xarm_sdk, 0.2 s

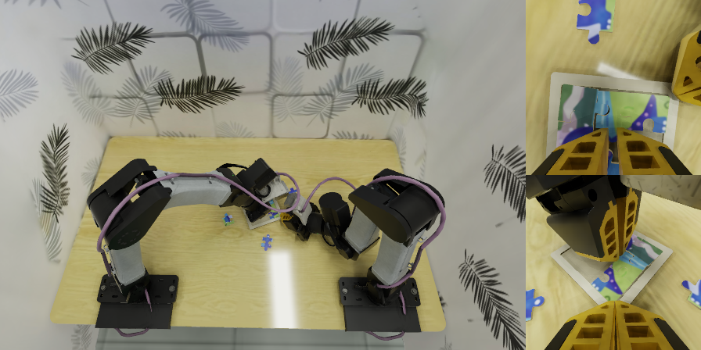R 206 -72 16, 37 80 -47, 91 -42 -1, 0. L 234 -10 16, 17 -33 -93, -88 -47 1, 6. Camera -123 -16 866, 48 1 -88, 1 -100 0
right.set_servo_cartesian([206.3, -71.7, 15.5, -178.4, -61.7, 63.5])
right.set_gripper_position(0)
left.set_servo_cartesian([234.0, -9.6, 16.3, 179.6, -22.1, -61.7])
left.set_gripper_position(56)

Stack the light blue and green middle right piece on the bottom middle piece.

right.set_servo_cartesian([195.6, -80.5, -1.9, -175.5, -57.0, 61.0])
left.set_servo_cartesian([234.6, -11.6, 34.6, 179.3, -22.9, -60.6])
left.set_gripper_position(22)
